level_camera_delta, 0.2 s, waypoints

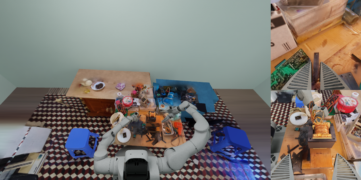R 333 1162 574, -57 82 3, 8 2 100, 119. L 74 1439 707, 41 77 50, 77 1 -64, 21. Camera 1460, 1 76 65, 100 -2 0

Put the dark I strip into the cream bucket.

R500500500500500500501 L501502500500500500501
